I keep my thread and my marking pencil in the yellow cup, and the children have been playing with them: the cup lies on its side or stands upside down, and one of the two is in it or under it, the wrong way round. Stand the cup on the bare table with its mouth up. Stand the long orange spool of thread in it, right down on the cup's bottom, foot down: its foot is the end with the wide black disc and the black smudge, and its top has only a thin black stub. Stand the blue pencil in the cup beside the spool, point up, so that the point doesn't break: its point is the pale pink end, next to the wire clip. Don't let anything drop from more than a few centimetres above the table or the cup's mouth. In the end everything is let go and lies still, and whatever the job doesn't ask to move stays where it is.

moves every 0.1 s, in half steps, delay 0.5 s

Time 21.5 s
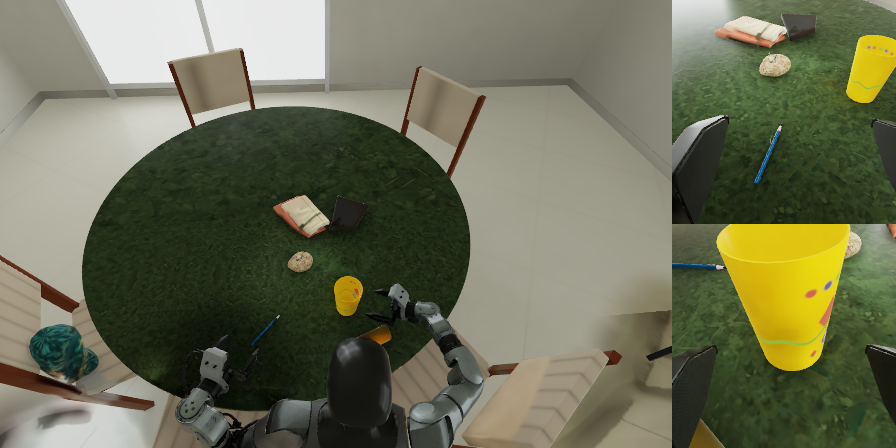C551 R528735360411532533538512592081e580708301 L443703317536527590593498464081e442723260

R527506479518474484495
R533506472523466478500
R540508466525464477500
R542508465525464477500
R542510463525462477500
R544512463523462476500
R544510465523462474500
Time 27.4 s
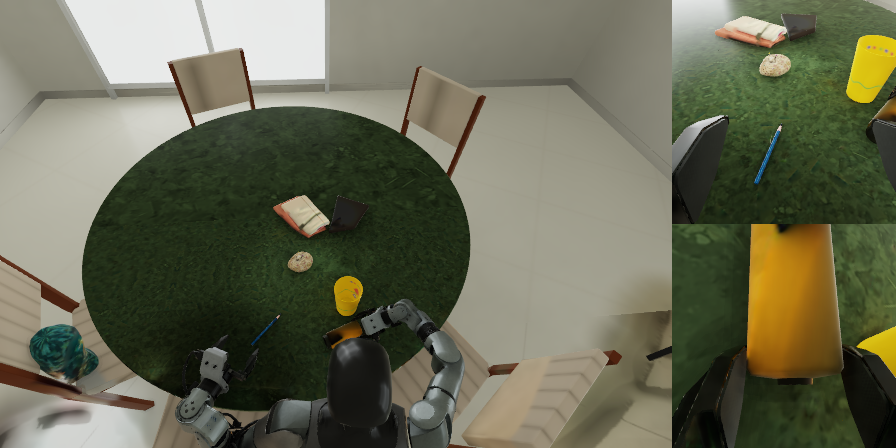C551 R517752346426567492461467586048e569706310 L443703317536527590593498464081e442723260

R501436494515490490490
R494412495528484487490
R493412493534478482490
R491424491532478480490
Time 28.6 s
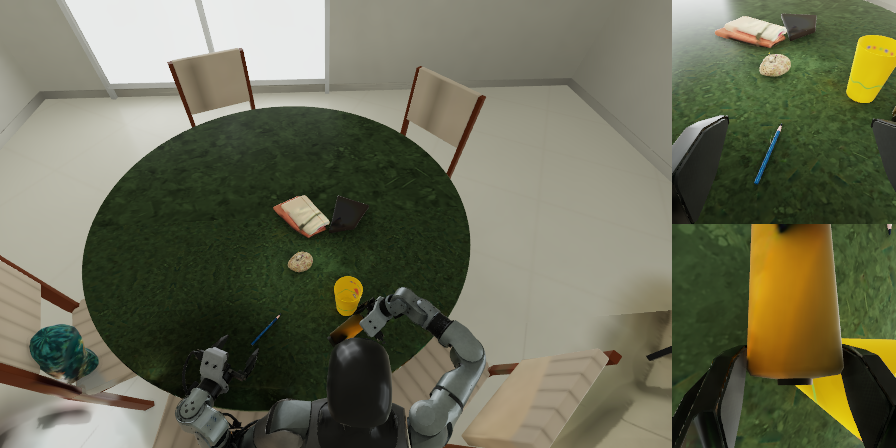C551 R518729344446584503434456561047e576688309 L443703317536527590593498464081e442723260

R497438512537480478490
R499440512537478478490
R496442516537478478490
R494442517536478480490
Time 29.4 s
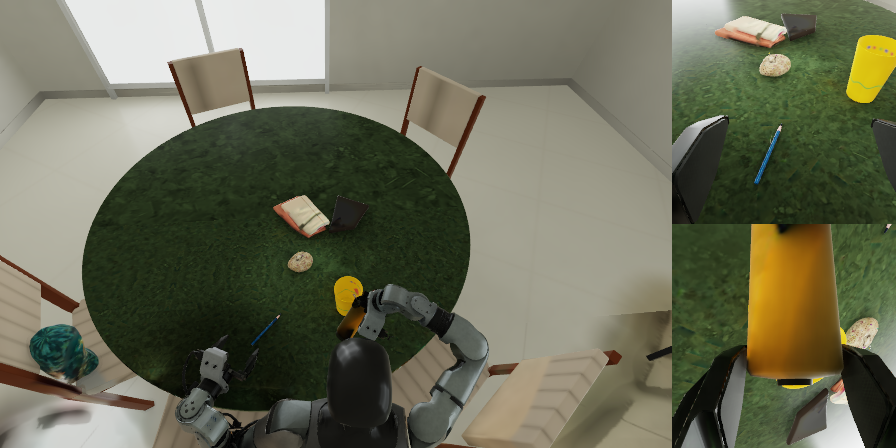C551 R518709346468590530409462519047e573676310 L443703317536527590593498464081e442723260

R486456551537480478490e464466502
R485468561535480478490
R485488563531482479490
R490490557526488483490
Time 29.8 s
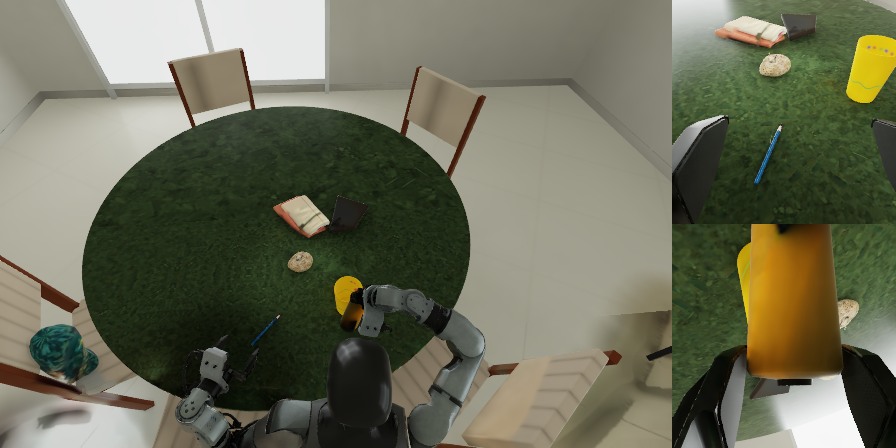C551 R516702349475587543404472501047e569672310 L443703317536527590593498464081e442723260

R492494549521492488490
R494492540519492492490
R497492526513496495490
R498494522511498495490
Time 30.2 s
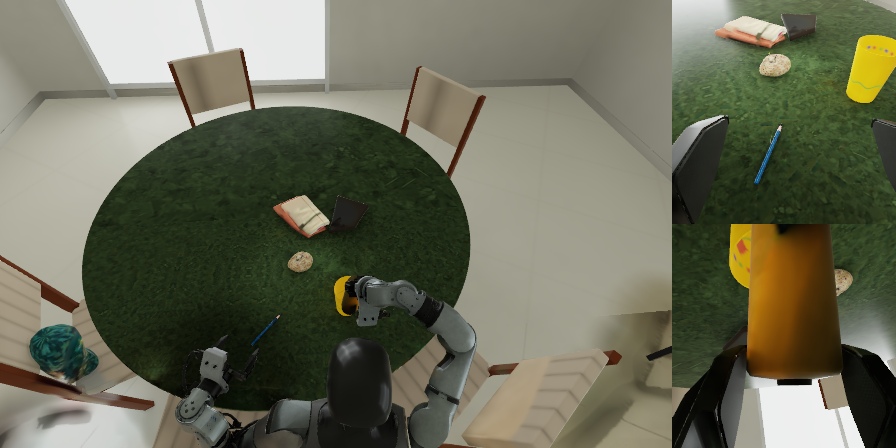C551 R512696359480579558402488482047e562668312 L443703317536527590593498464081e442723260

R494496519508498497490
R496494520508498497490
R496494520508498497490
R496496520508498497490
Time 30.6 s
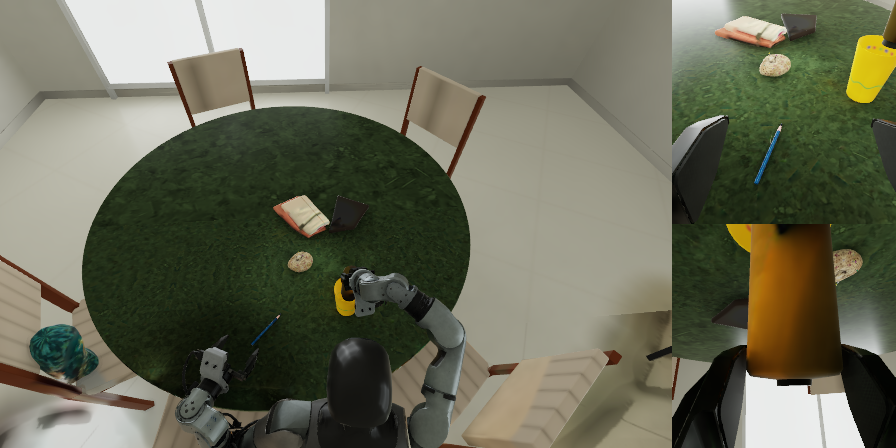C551 R511697365481575563403495477047e558668313 L443703317536527590593498464081e442723260

R496496520508496497490
R498494516506498499490
R501492510
R501492506
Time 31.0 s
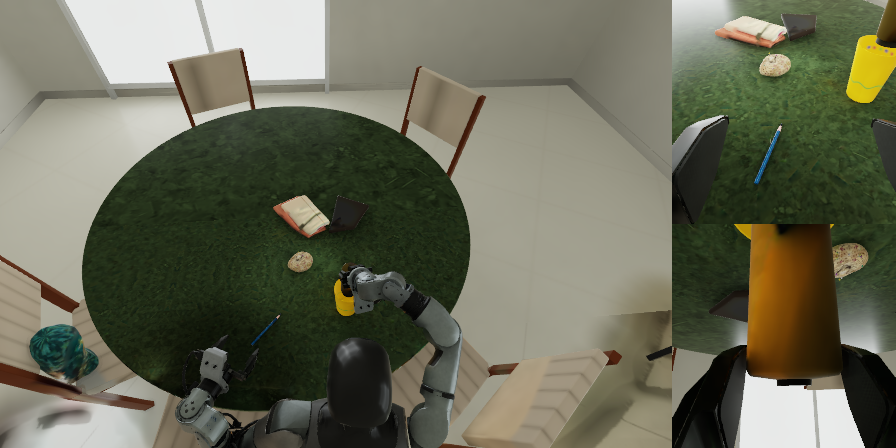C551 R510698367482574565403498475047e556668314 L443703317536527590593498464081e442723260

R500492504
R500490504
R500490502
R500492502
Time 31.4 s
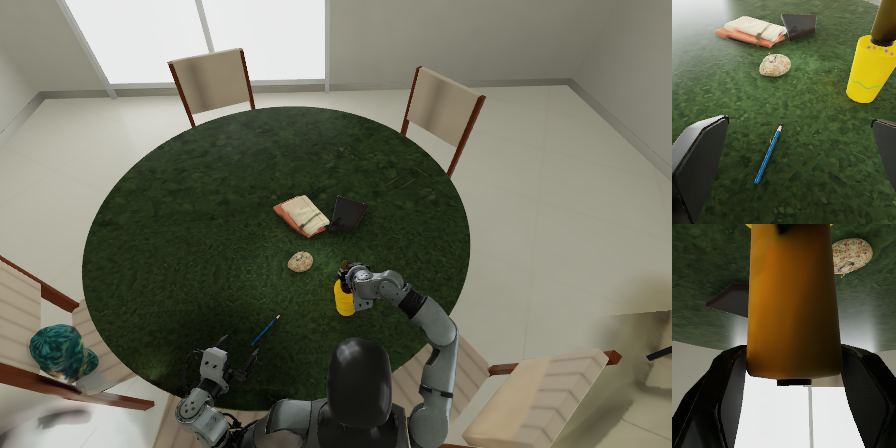C551 R509698369482572567404500474047e555669314 L443703317536527590593498464081e442723260

R500496500
hold
hold
hold
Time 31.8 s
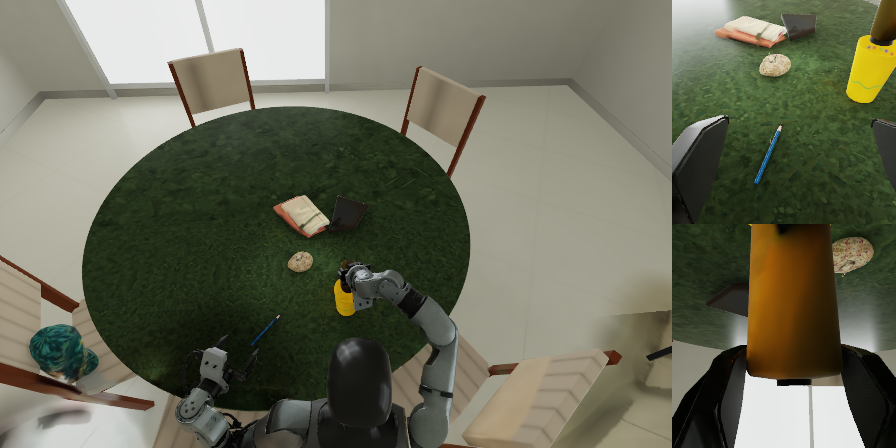C551 R510698370482572567403500474047e555669314 L443703317536527590593498464081e442723260

R502516504502500502490
R501534506504500502490
R502560504
R498574502
R498560502
R496556502
R496558502
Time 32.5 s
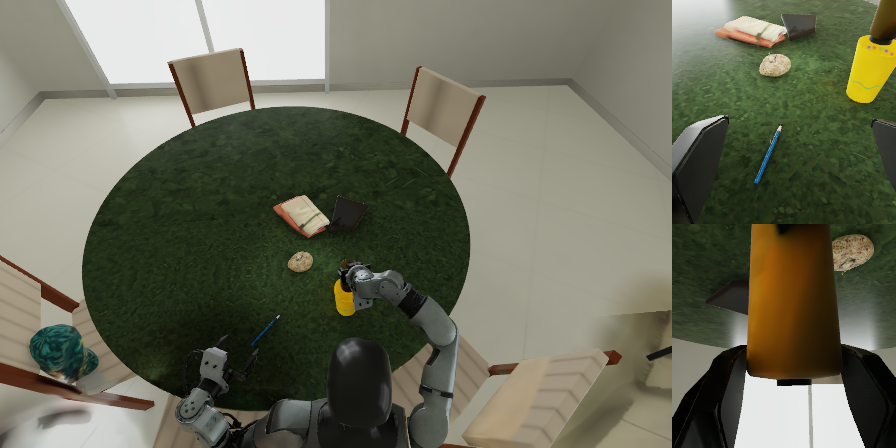C551 R510700370481571568404500474047e556670315 L443703317536527590593498464081e442723260

R496560500
R494536499
R494530499
R494530499
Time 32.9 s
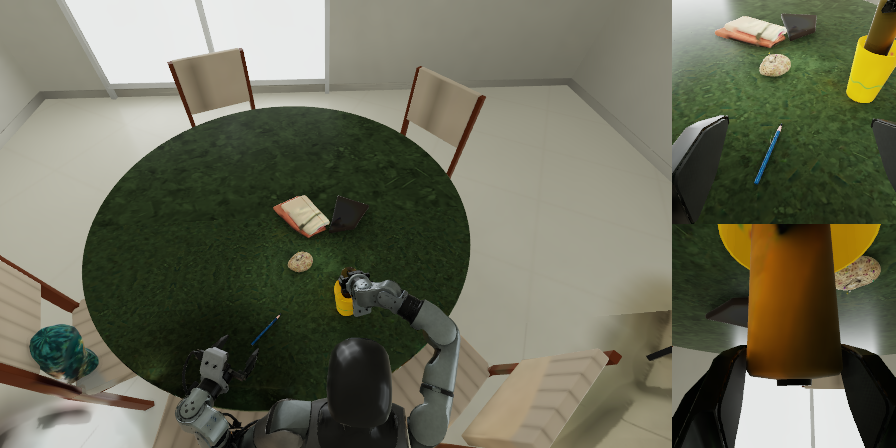C551 R510711371482570569403500474047e558677316 L443703317536527590593498464081e442723260

R496532498
R496526500
R496522498
R494518497
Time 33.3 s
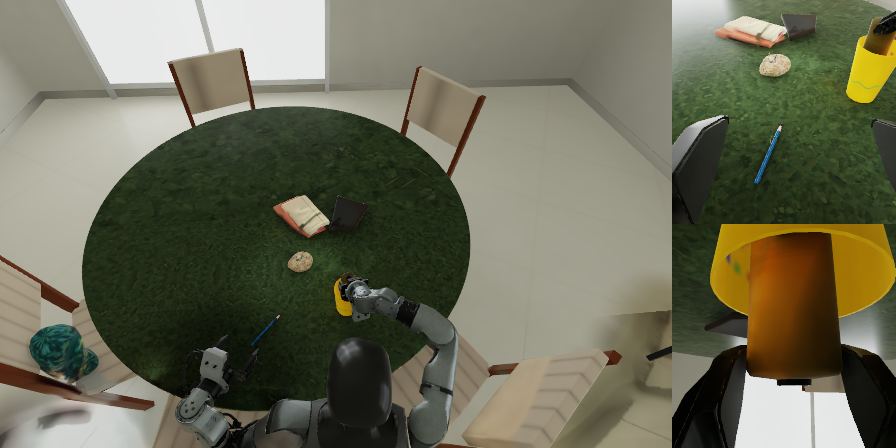C551 R510720371482570569403500474047e559681317 L443703317536527590593498464081e442723260

R496518498
R494518497
R496518498
R494512497
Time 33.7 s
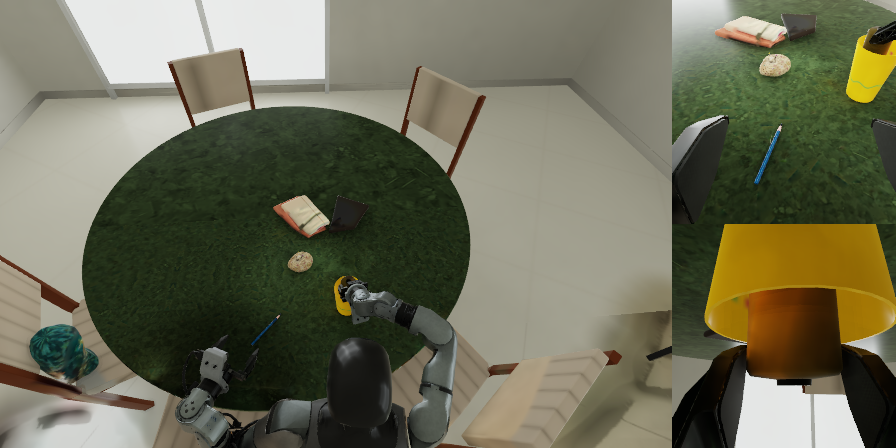C551 R510724371482570569403500474047e559684318 L443703317536527590593498464081e442723260

R496508498
R494504497
R496504498
R496504498
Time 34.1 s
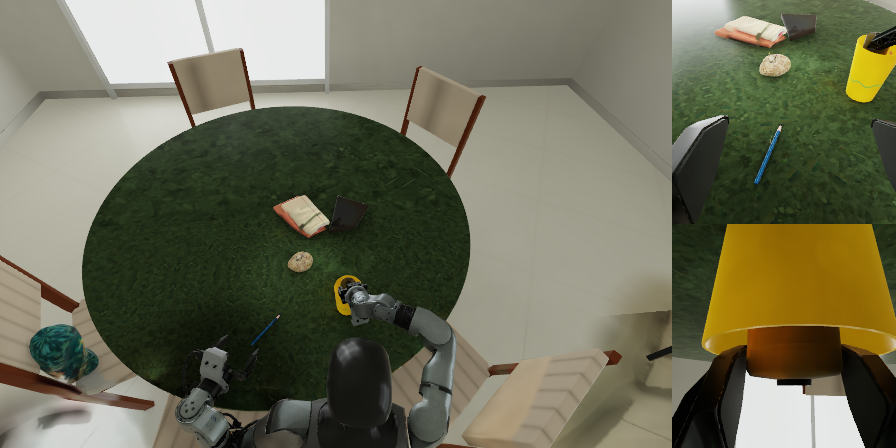C551 R510727371482570569403500474047e559685318 L443703317536527590593498464081e442723260

R496504498
R496502498
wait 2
R498500500500500500514
R500500500500500500509
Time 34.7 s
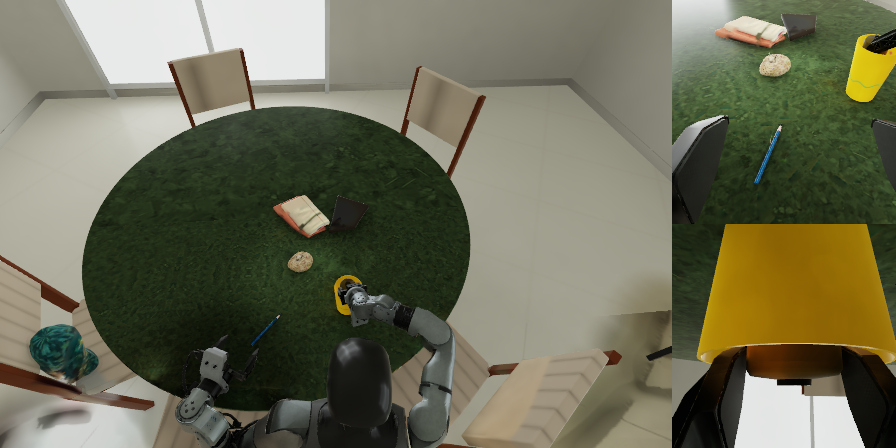C551 R510728371482570569403500474047e559686318 L443703317536527590593498464081e442723260

R500500500500500500506
hold
hold
hold
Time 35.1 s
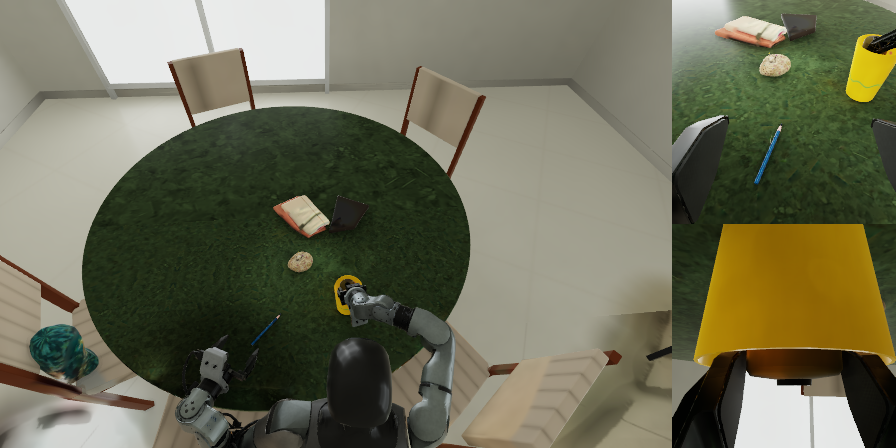C551 R510728370481570569404500474048e559686318 L443703317536527590593498464081e442723260

R500482500
R500464500
R502438498
R508424497
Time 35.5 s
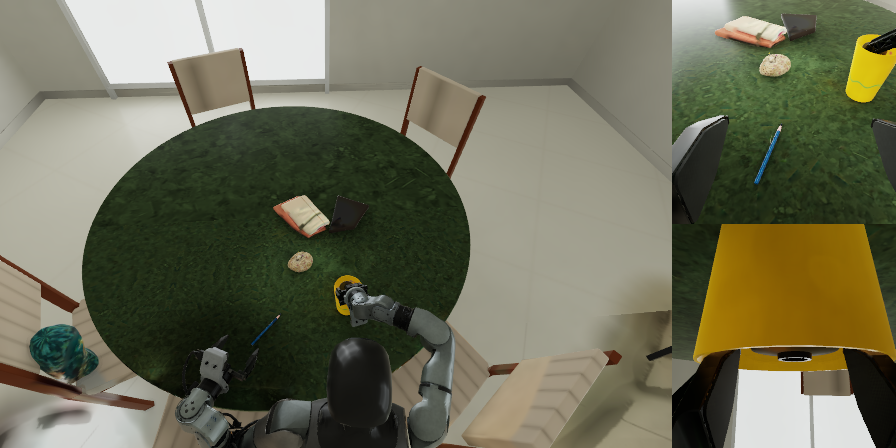C551 R509728371481570569403500474056e559685318 L443703317536527590593498464081e442723260

R533438492
R558460486
R562476483
R559484480
R563490481
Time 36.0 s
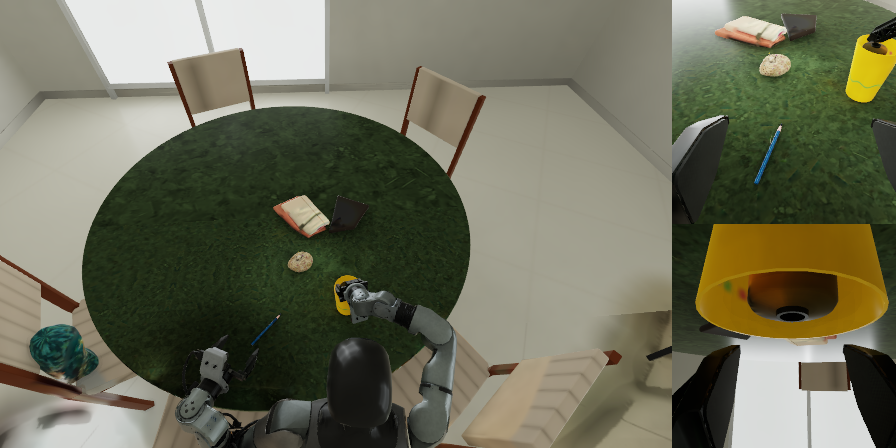C551 R509718371481569570404501473056e560681317 L443703317536527590593498464081e442723260

R562494483
R562494485
R564494489
R563494493
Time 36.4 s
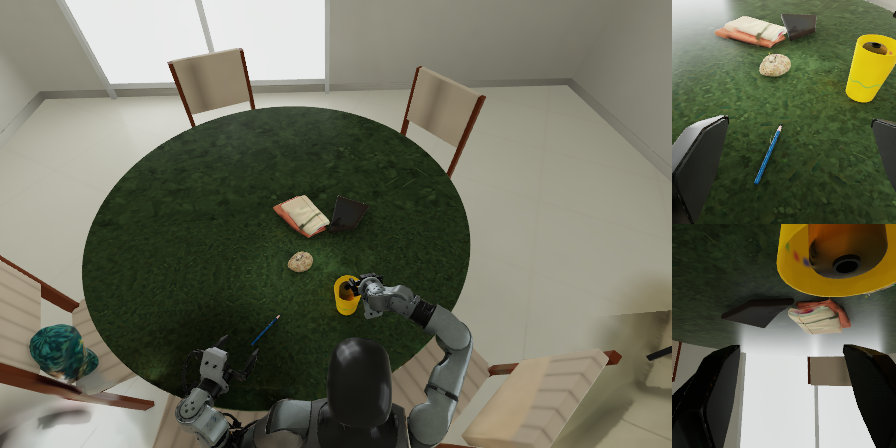C551 R521711370482569570403501475056e568676313 L443703317536527590593498464081e442723260

R539498494
R533498496
R532498498
R536496500
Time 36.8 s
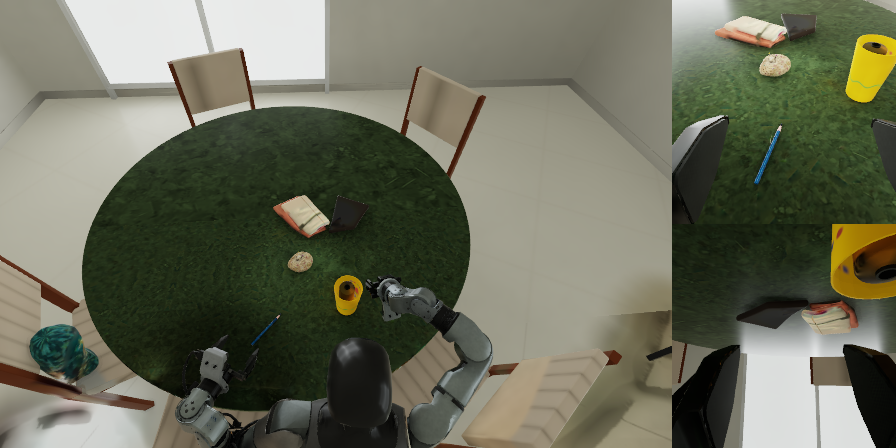C551 R534709368482570569403500475056e576675307 L443703317536527590593498464081e442723260

R530498501
R526498501
R522498500
R520500500
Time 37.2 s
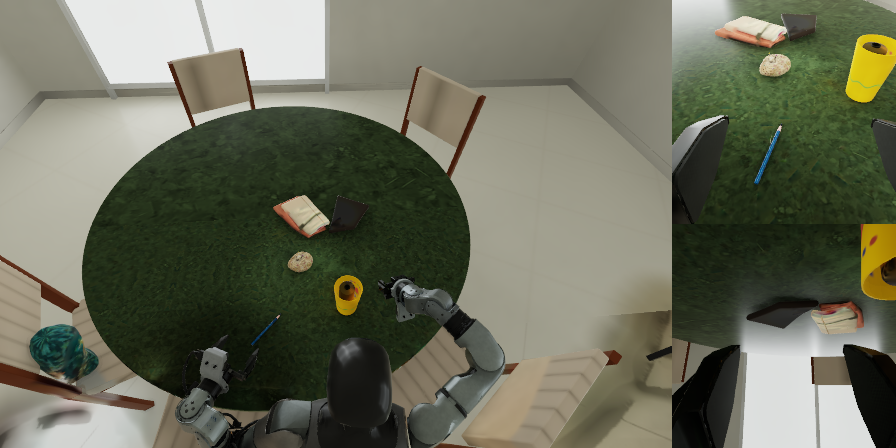C551 R541708367481570569404500473056e580674303 L443703317536527590593498464081e442723260

R520498502
R520498502
R518500502
R510500501
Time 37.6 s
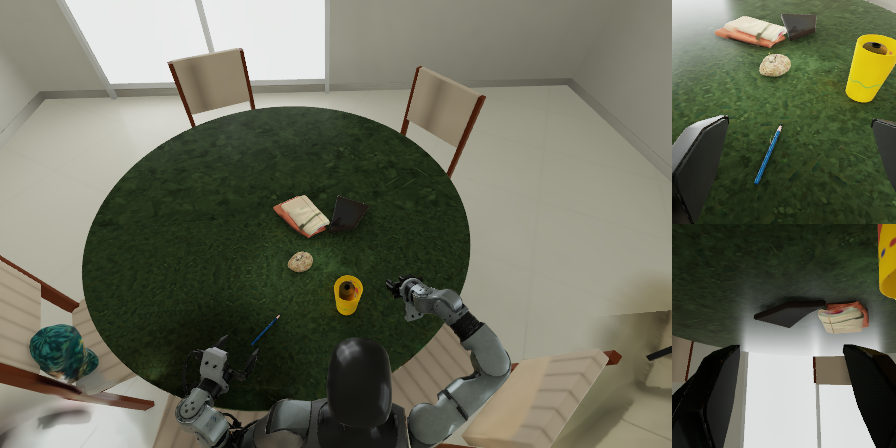C551 R546707367481570569404500473056e582674300 L443703317536527590593498464081e442723260

R506500501
R504502500
R504502500
R504502500
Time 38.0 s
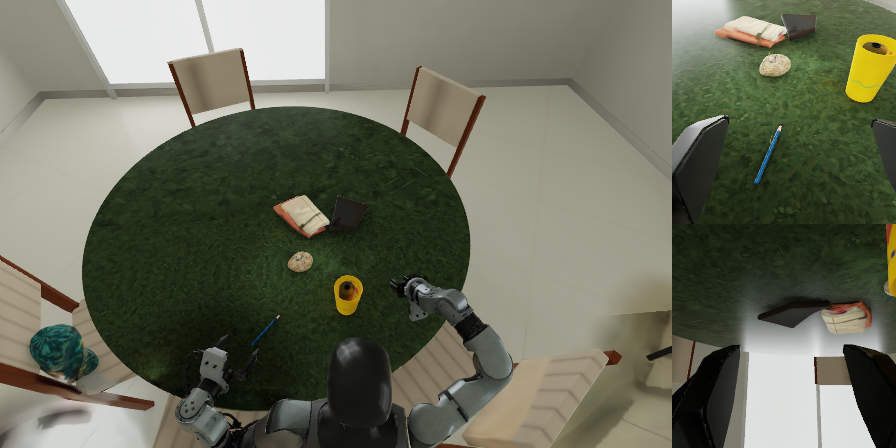C551 R548707367481570569404500473056e582674300 L443703317536527590593498464081e442723260

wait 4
Le500500500
L502502504500502498500e500502504
L505504509498504496500e499502508
L509506513499508492500e499504512
L510508517497510490500e498504516
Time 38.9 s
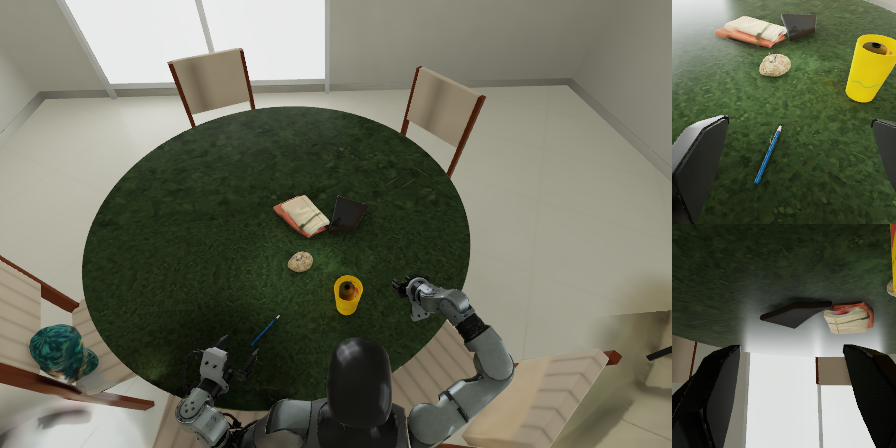C551 R549707367481570569404500474056e582674299 L443703317536527590593498464081e442723261

L513508524497514488500e498504522
L517510528497516488500e497504526
L523514531496518485500e499506530
L526516533494520485500e498506532
L530518538492522485500e498504536
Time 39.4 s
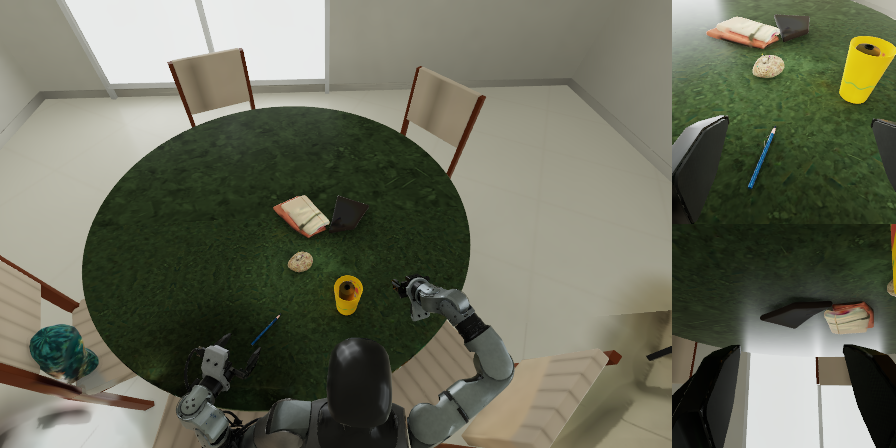C551 R549707367481570569404500474056e582674299 L445704319541525588591494459081e442724263

L536518540490524485500e498502540
L542520541487526487500e499500542
L545522543485526488500e499500544
L550526542483528488500e501498546
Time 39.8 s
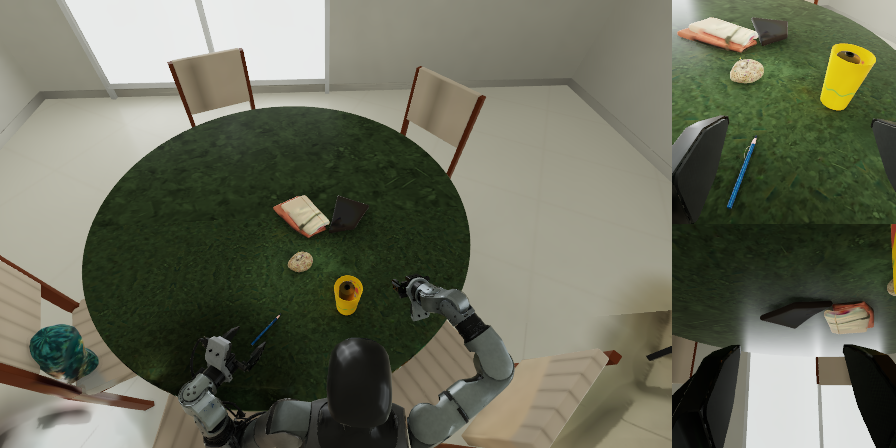C551 R549707367481570569404500474056e582674299 L449706324552522582585485450081e442725267

L554526542483528490500e503496549
L558528541481530494500e503494549
L560530539480530498500e504490551
L562532537480530502500e504488551
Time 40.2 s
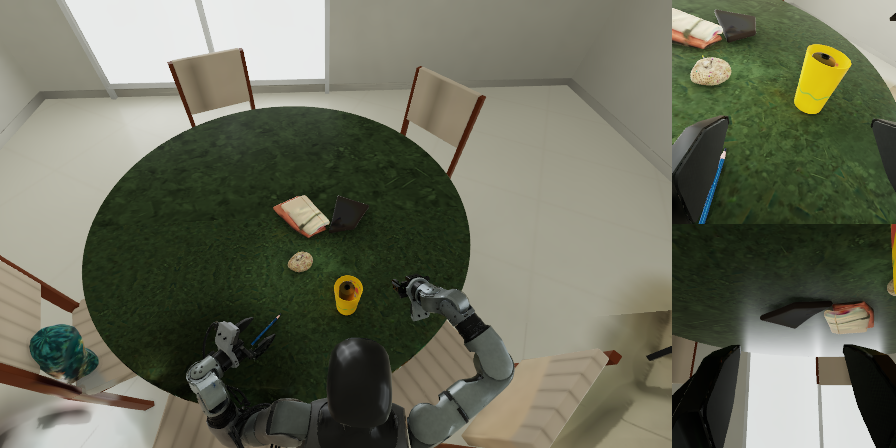C551 R549707367481570569404500474056e582674299 L456709331566522572575474439081e441725275

L563534533479530506500e506486551
L563536529479530510500e506482551
L560540525476528513500e508480551
L556542520476526519500e509476549
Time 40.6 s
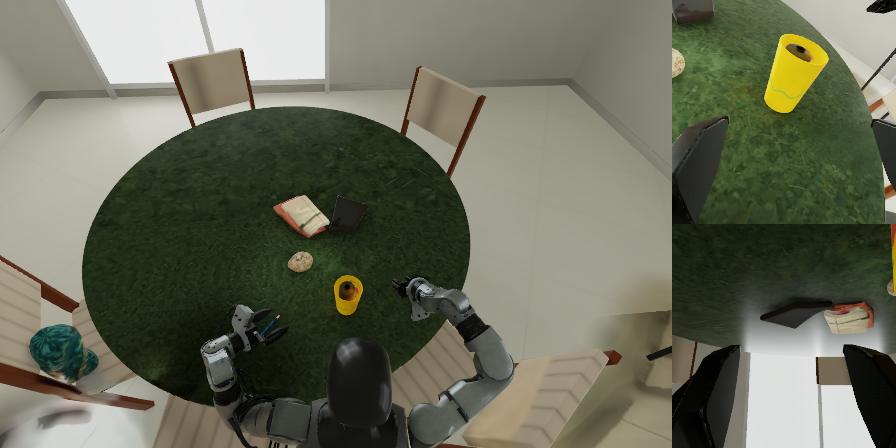C551 R549707367481570569404500474056e582674299 L466713338579524556561463430081e442724283

L550546518477524524500e509474547
L543548515477522526500e511472546
L535548514479520530500e511472542
L523548513480516534500e511468542
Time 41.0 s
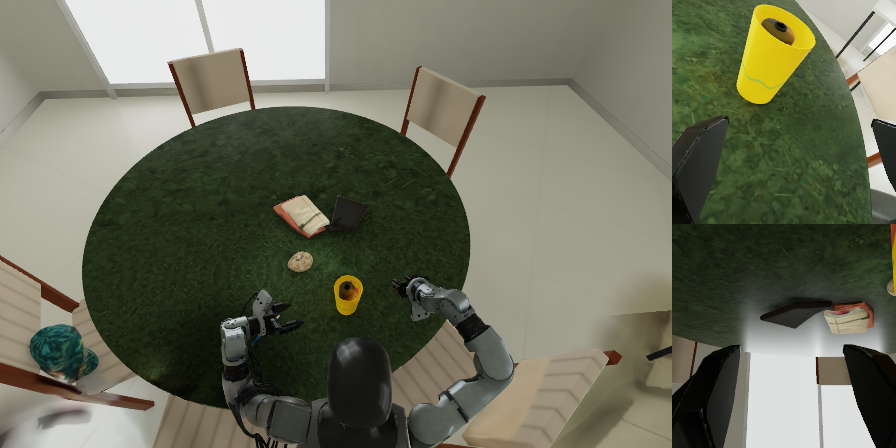C551 R549707367481570569404500474056e582674299 L477719344587533537549455425081e443721292

L513548510482514536500e510466537
L503546510484512536500e510466533
L493542511488508539500e511466531
L481540512489506541500e511464529
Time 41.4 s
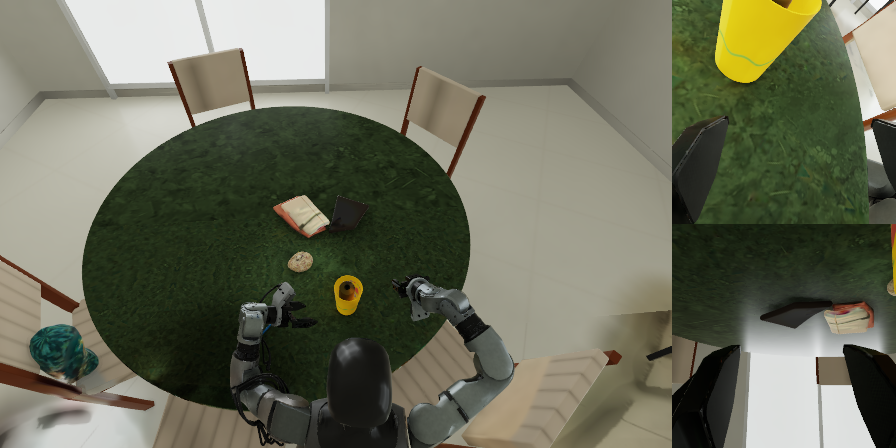C551 R549707367481570569404500474056e582674299 L485728346585550519546451426081e445717300

L470536513491504543500e511464525
L460530516491500543500e511462525
L454524517493498544500e510464521
L446518518495496542500e510464519
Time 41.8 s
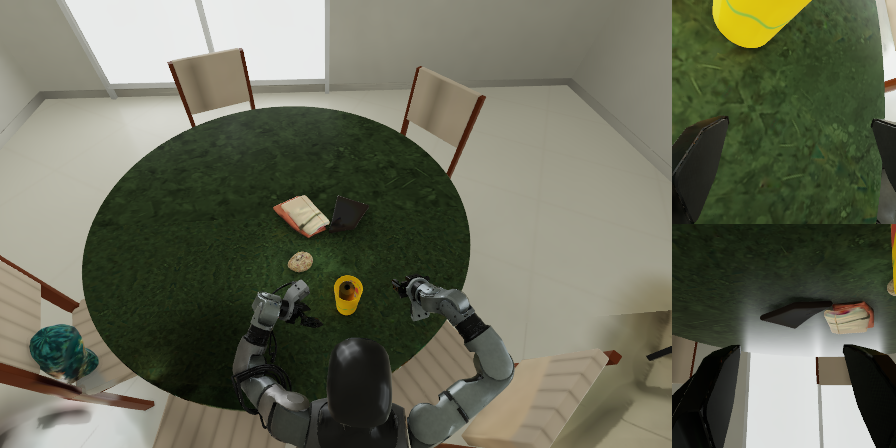C551 R549707367481570569404500474056e582674299 L486736347573569505550453428081e447711306

L442512518497496542500e508466515
L438504517500494540500e507466513
L437498519502494538500e507468511
L437492519502492536500e507470509
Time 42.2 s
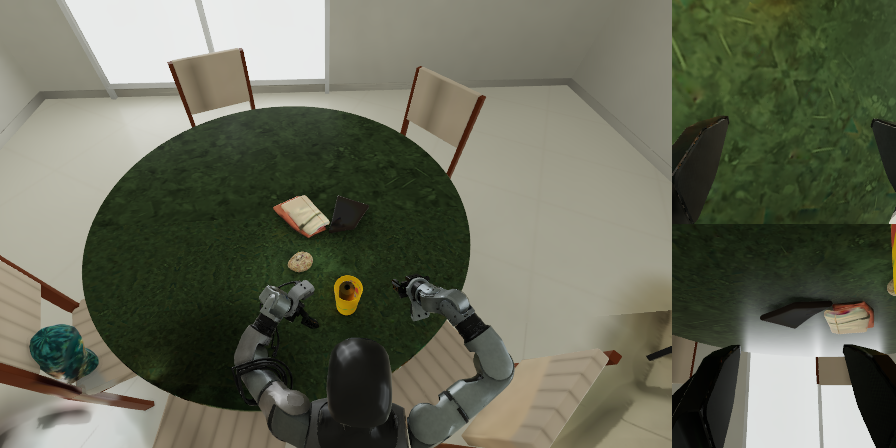C551 R549707367481570569404500474056e582674299 L479744349550587498562463431081e449705311

L440488517502492534500e507472509
L442484516505492531500e505474507
L448480514505494527500e504476504
L454478515505494523500e504478504
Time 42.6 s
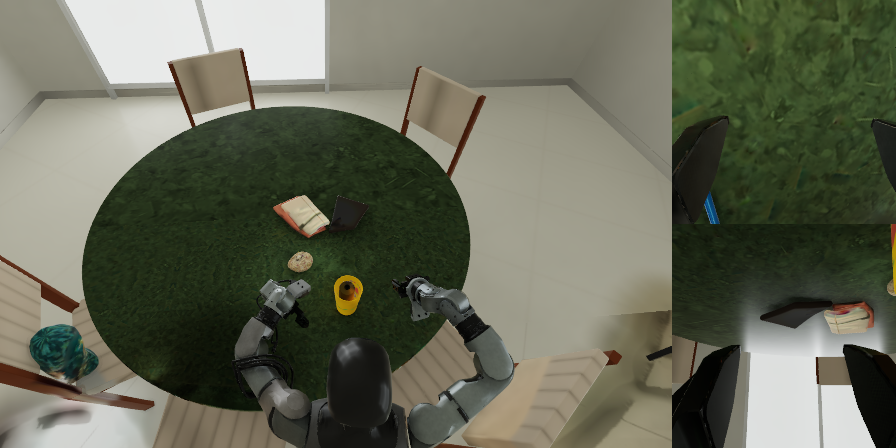C551 R549707367481570569404500474056e582674299 L470746350531595496570475433081e450700313

L460478516506494521500e506480505
L466478514506494517500e504482504
L476480513507496513500e504486502
L484482514507498509500e504488502
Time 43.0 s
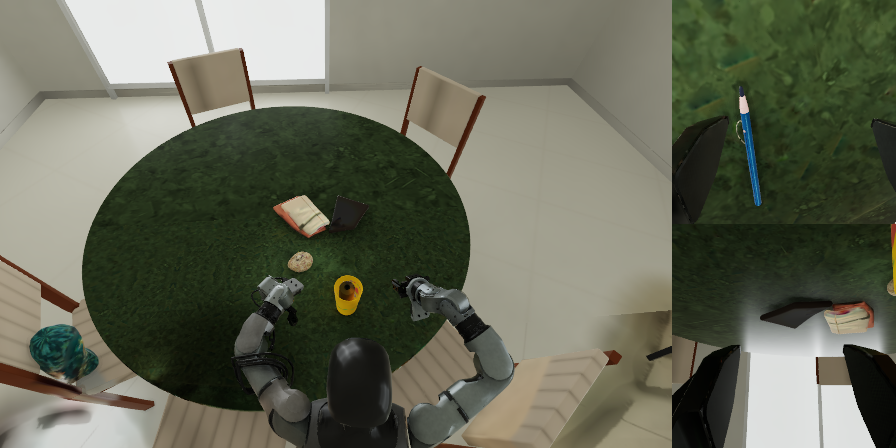C551 R549707367481570569404500474056e582674299 L460746351513599496576488437081e450697314

L494482513506500505500e504492502
L498482514506500501500
L502484514506500501500
L504484515506502499500
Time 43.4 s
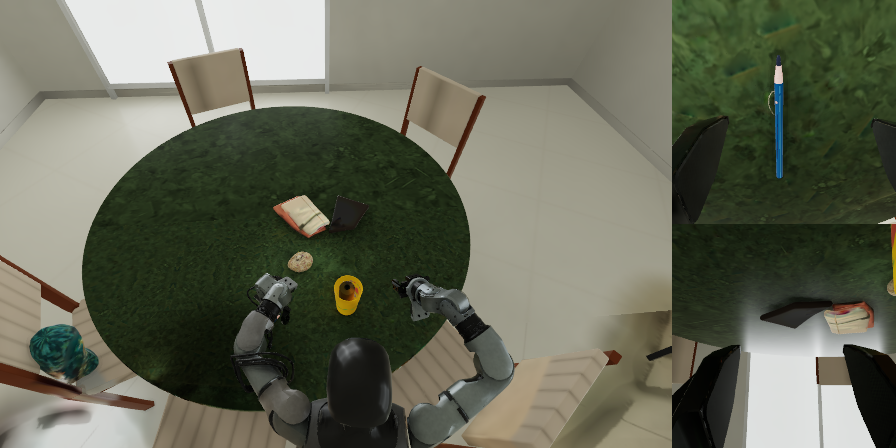C551 R549707367481570569404500474056e582674299 L453745352502600496579496439081e451694314

L505484513508502499500
L505484513508502499500
L503488510
L501492508
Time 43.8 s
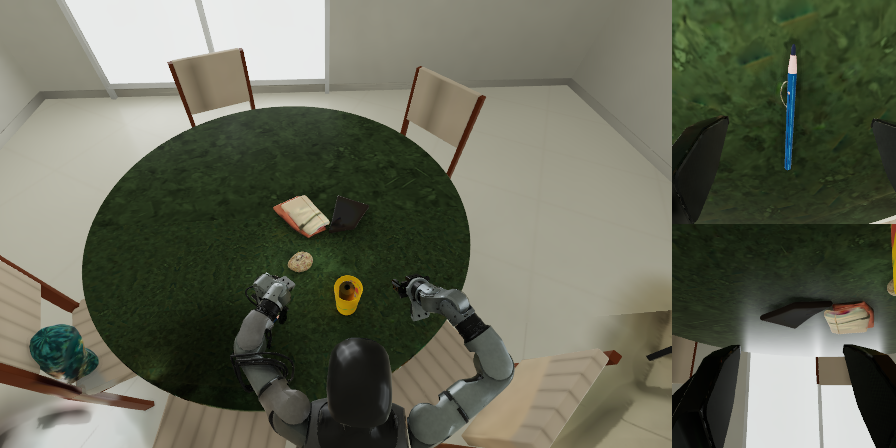C551 R549707367481570569404500474056e582674299 L452744352500600496580497440081e451694314

L502496504
hold
hold
hold
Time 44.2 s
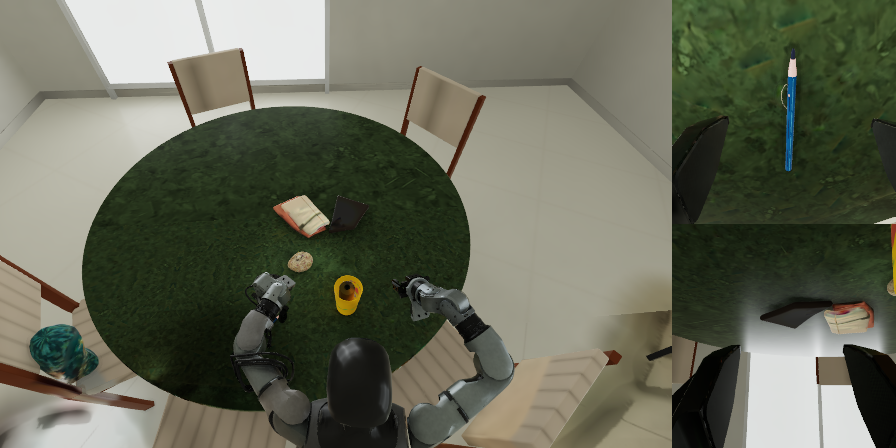C551 R549707367481570569404500474056e582674299 L452743353501600498579498439081e450694314

hold
L500518502e504510502
L500556504e508532505
L502592502e512552503
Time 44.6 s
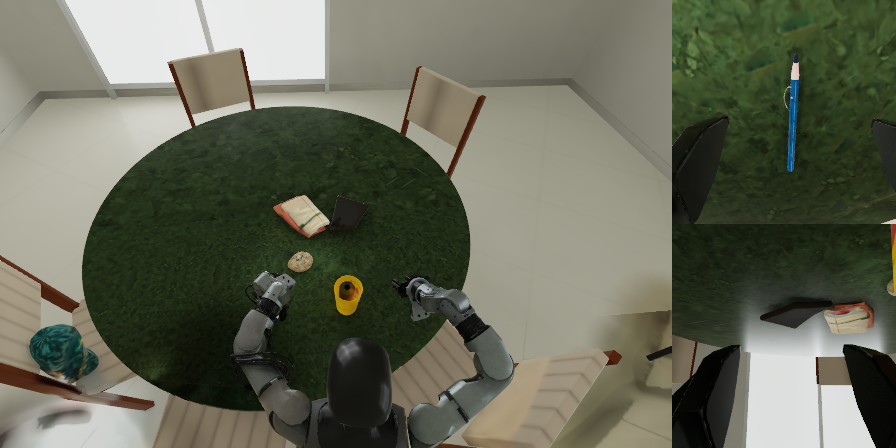C551 R549707367481570569404500474056e582674299 L452742353501600499579499439081e451695314

L502584500e510548501
L502544502e506524501
L502512502
L502504498
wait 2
